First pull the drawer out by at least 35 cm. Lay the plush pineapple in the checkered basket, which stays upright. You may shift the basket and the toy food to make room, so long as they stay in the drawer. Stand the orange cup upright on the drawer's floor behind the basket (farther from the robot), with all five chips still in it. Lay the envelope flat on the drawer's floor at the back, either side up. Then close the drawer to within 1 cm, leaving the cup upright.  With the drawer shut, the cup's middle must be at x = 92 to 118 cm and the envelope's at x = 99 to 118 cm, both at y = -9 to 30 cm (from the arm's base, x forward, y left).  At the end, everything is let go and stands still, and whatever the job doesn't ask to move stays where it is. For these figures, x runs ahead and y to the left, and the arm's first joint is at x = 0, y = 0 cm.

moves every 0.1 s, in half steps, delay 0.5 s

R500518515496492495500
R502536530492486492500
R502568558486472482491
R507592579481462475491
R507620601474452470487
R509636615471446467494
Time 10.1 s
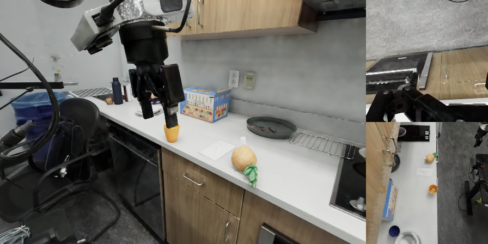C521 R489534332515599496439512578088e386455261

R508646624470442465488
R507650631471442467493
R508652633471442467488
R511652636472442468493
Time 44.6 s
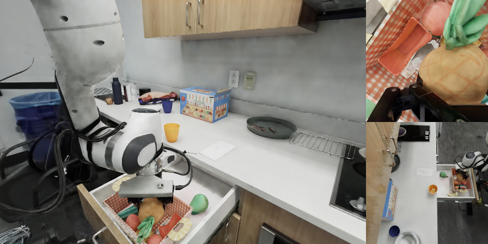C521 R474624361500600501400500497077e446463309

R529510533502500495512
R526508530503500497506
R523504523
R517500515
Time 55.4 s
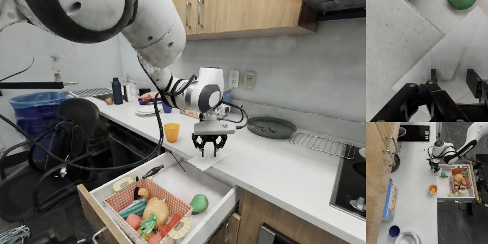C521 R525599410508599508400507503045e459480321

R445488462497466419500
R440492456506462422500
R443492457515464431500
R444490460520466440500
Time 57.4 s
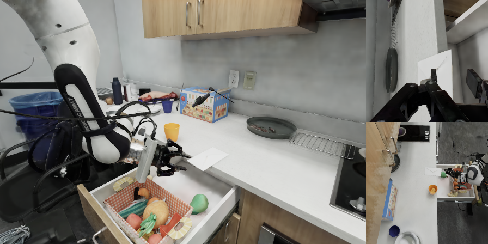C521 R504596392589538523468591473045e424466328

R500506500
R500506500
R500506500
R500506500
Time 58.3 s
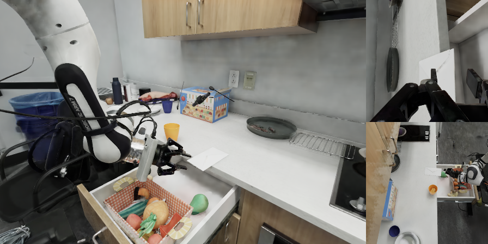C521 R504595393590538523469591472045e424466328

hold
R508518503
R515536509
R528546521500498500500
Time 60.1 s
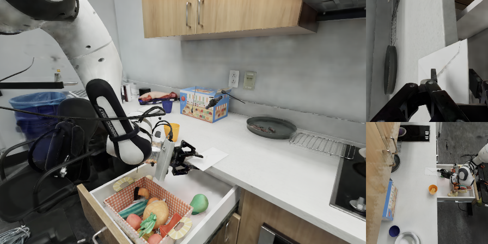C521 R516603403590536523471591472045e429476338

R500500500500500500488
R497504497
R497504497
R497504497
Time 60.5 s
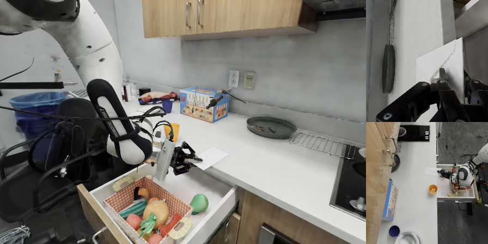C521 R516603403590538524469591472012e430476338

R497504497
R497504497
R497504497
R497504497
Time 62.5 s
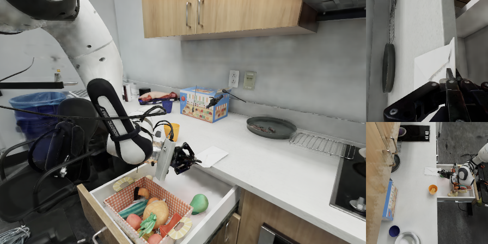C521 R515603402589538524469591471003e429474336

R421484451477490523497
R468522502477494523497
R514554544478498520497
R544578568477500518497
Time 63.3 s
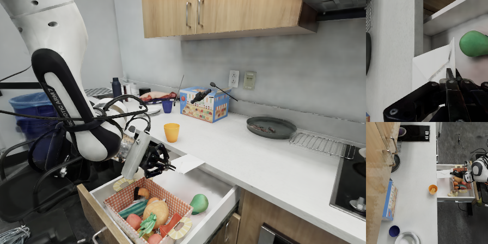C521 R491598386578557524457578454003e424460319

R549598555479498517497
R541592546483498516497
R532586536484498513497
R528582530486500512497
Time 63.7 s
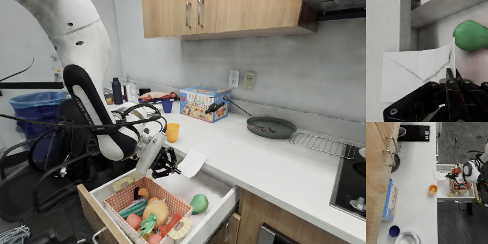C521 R496610395572568516449567445003e429468329

R523572525487500510497
R522566521489500509497
R518542518492498506497
R517522515
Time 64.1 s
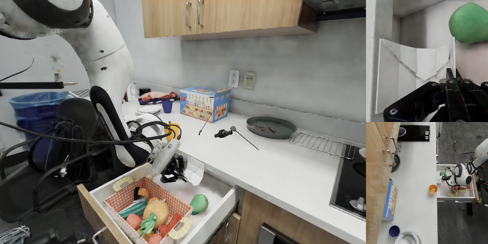C521 R502624401564576509443555439003e436480338

R515506511498500501537
R512498508499500498537
R510498504499500498534
R508498503499500498525
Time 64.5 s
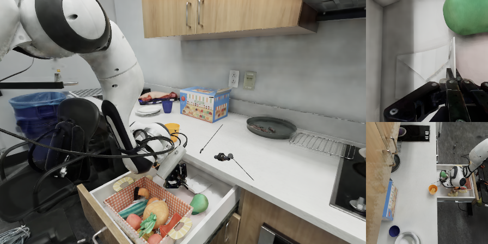C521 R503635403560580503440547435003e441488343

R507498501499500498515
R506498500499500498506
R506498498
R503498497
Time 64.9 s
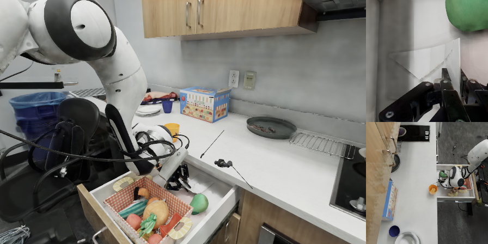C521 R504638404559581503440546434020e443491344

R501498497
hold
hold
hold
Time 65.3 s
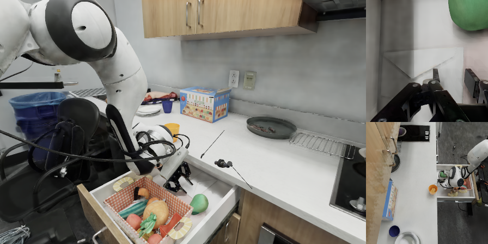C521 R505638405559581503440546434040e443492344

hold
hold
hold
hold
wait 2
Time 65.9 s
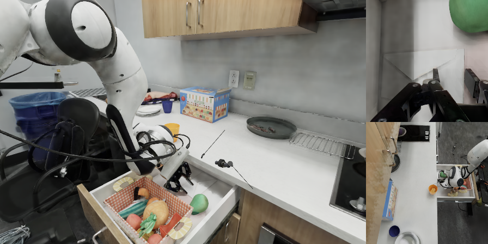C521 R505637405559581503440546434040e443492344

R498476496
R495454493
R494414490
R489378485
R476346480504516505500
R465326473508528508500
R446320470512550514500
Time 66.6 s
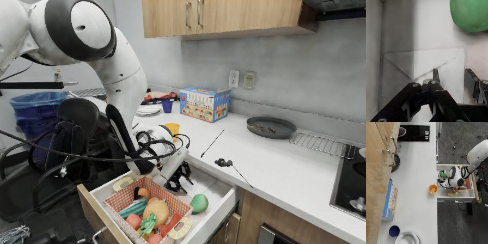C521 R505637405559580503441546434040e442490343

R435322469517566519500
R428330474520576522500
R430340482523580523500
R434356504525582524500
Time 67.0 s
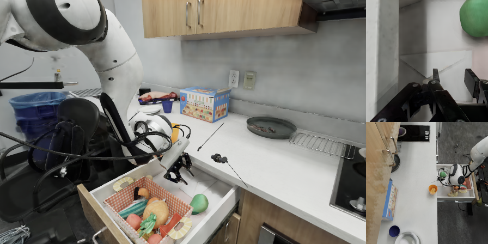C521 R505624406559581503438547438040e440483339

R439370525525586524500
R447390561527588523500
R453406589527590523500
R458426617524590522500
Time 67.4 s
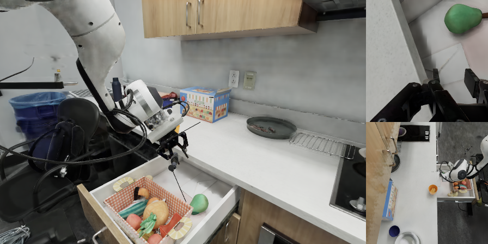C521 R497600407550586493417545468040e434469328

R463440639523588523500
R467464655519578520500
R469484665516568517500
R471504659510550513496
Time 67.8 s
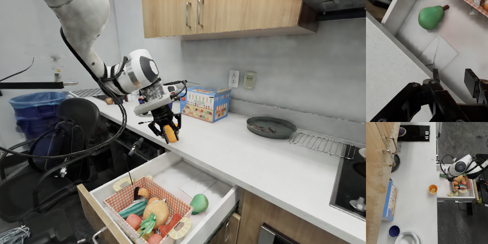C521 R487579413531594488407533517040e430464323

R474516650504536509500
R482520622500522506500
R490520600500514504500
R498512564499510503500
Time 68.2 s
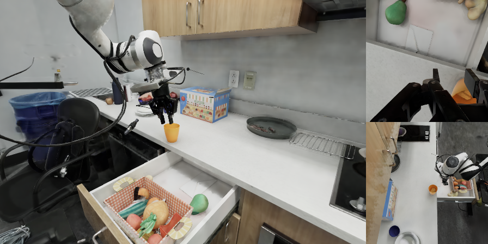C521 R481570430518598491417520551040e432469328

R505504537499508503500
R508496518499508503500
R508492508499508503500
R505490502499508503500
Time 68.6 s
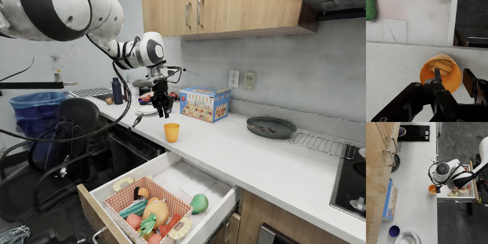C521 R476572451513599492425515564036e434483342

R504492498499508503500
R502496499499506503500
hold
hold
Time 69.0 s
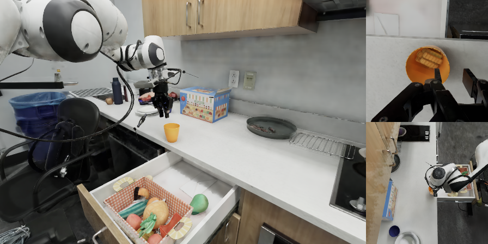C521 R476573455513599493425515565036e434490347

hold
hold
hold
hold
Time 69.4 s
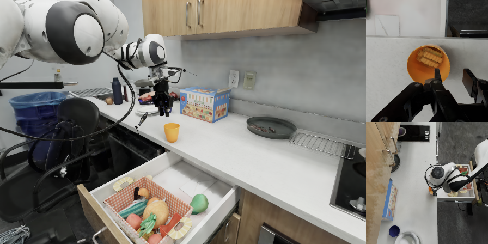C521 R476572455512599492427514567036e435491347

hold
hold
hold
R503514501
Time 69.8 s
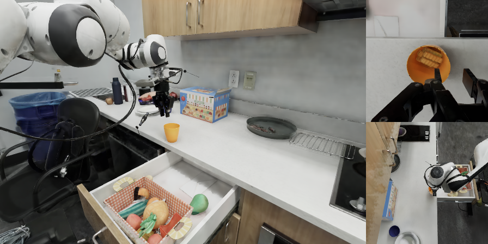C521 R476573456511599492427514567036e435492348

R505532507
R508548508
R509562511
R512564512
R514564514
R515558511
R515552509505500496500
R512536508505500496500
R511522506505498496500
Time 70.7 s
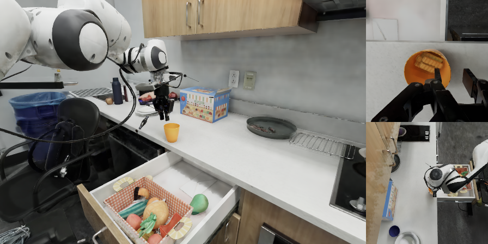C521 R476580455510599489427515567036e436494349

R509510505504498494500
R510504504504498494500
R510504504502498495464
R510504502502498495464
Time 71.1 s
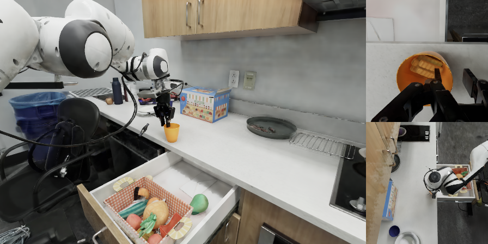C521 R477586455509599490427514567036e437497350

R509504501502498495468
R506504500502498495478
R504502498500498496488
R500500496499500498495
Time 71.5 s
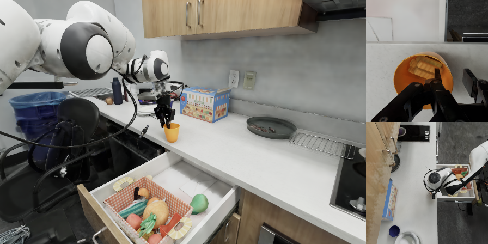C521 R477588456509599490427514567034e437498350

R500500494
R500498494
R500498494
R500500494
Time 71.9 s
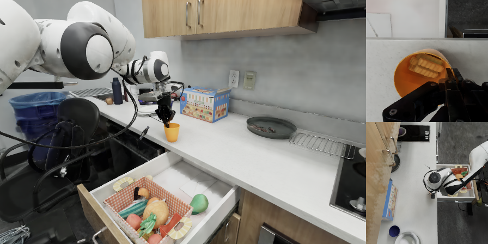C521 R478589457511599492427514567004e437498350

hold
hold
hold
hold
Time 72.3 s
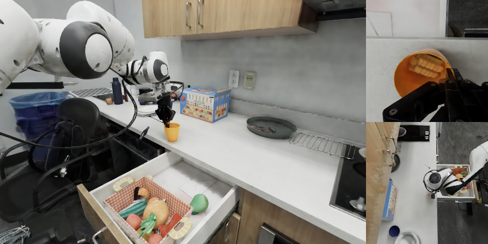C521 R478589457512599492427514567004e437498350

hold
hold
R497478499
R498456496
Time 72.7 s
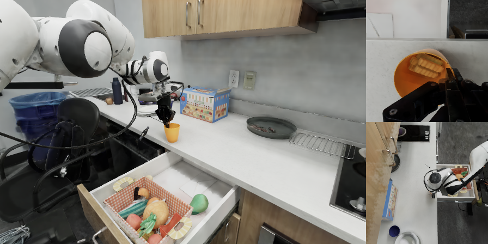C521 R478589456512599491427515567004e437497350

R495448461
R492446423
R486458378
R484470348
R480482328
R477490315
R483514319
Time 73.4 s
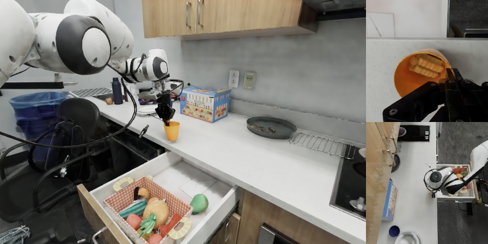C521 R478585455512599492428515567004e436494348

R495530331
R516556361
R533576391503494501496
R543592421504492500496
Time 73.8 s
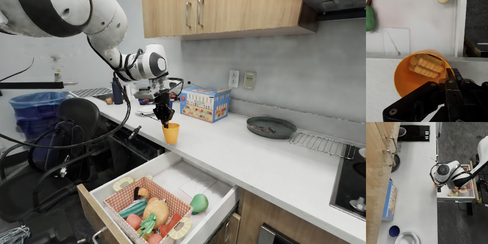C521 R478582437512599491428515568004e435478337

R549602445504492500496
R540608472504492498496
R532616493502492499496
R522618512502492499496
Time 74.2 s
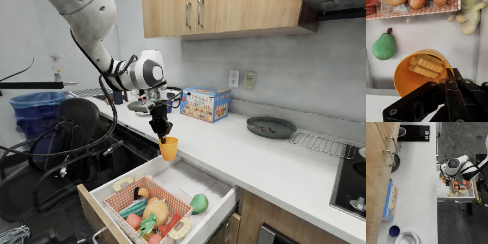C521 R478589413511599489430515569004e433466324

R516618524503492501496
R517600530502494499496
R518584532
R522564536
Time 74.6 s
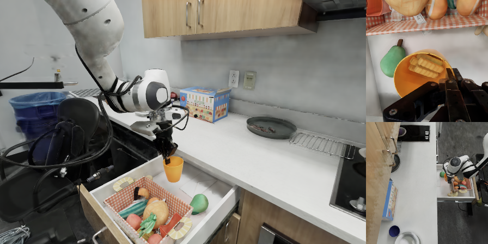C521 R483604400511599490430515570004e436467324

R521552539
R521534539
R521522539
R520512537
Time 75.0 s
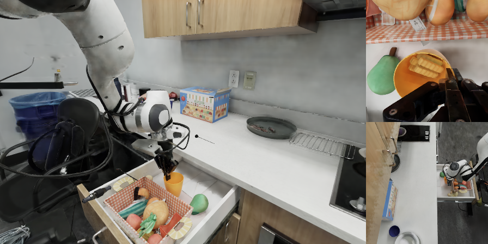C521 R483621398510599490428514568004e440473330

R520506537
R519506535503498497527
R519506535503498497527
R517506530503498497524
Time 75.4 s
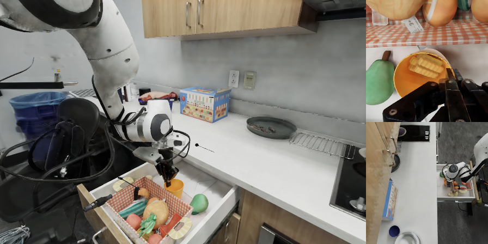C521 R483628398510599490428514568004e442478333

R512506523501498497515
R508504514502500499505
R503502507
hold
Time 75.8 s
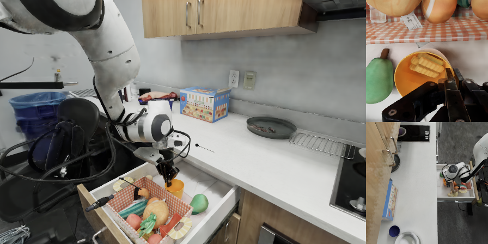C521 R484628399510599490428514567011e443479334

R499496498
R498496496
R498496496
R498496496
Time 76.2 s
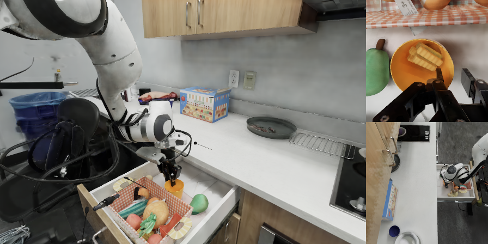C521 R486629403512599491427515567031e443481336

R498496496
R498496496
R498496496
R498496496
R497496497
R497496497
R495496498
R495496498
R495496498
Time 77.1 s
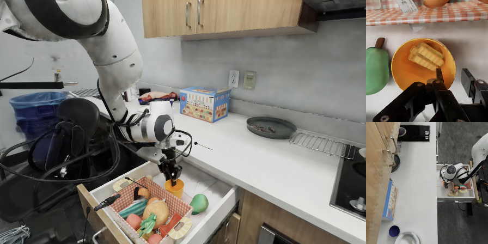C521 R486629403512599491427514567031e443481336

R495496498
R495498498
R496498500
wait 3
R501478502
R499456503
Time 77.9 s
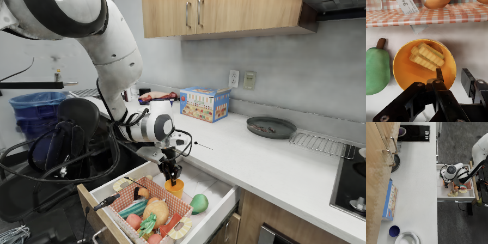C521 R486629402512599491427514567031e443480335

R497418503
R493388499
R481368486
R468358474494496500500
R430384442496496500493
R398414412496496500493
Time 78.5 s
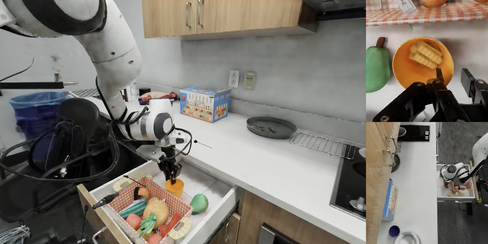C521 R486626404512599493428513568031e443479334

R371448387497496499490
R357468375498500496495
R353474377502500495491
R357474380503500492495
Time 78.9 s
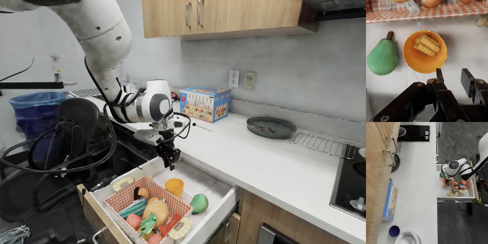C521 R483606404513599494428513569029e436468325

R364472381505500491490
R367470384507500491494
R371468387507500491490
R371468389509498490495
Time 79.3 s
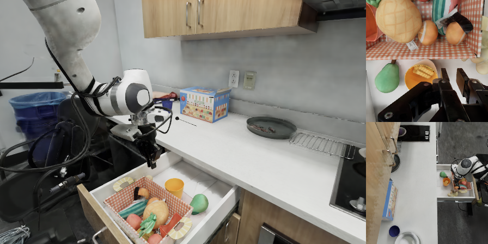C521 R466601392512599493427513567018e428459314

R385488401507500491494
R400506412508500492500
R429520434507502495500
R452528457506502498500
